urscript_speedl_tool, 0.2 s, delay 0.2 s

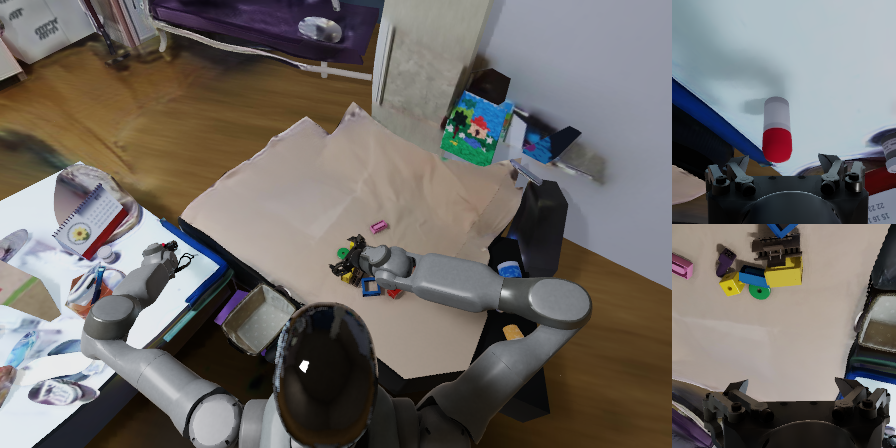R 11 1022 603, -43 71 56, -59 25 -77, 96. L -675 1251 762, -40 67 62, -87 -6 -50, 78. Camera 1265, 0 82 57, 100 0 0

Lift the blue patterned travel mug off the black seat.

speedl(in_tool([0.000, 0.000, 0.000, 0.00, 0.00, 0.00]), a=5) # right
rq_move(2) # right
speedl(in_tool([-0.002, 0.001, -0.004, 0.02, 0.00, 0.02]), a=5) # left
rq_move(1) # left
